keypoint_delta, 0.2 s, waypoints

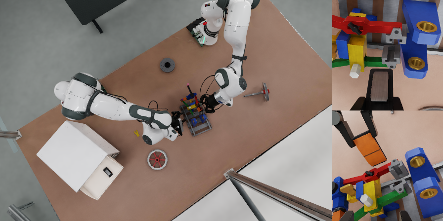R 105 1259 191, 63 62 47, 25 41 -87, 49. L 220 1237 242, -49 84 -22, 47 4 -88, 30. Camera 1466, -1 98 18, 100 1 0

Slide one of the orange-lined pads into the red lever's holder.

R502511496505499499506499489 L506533487493504527522508476
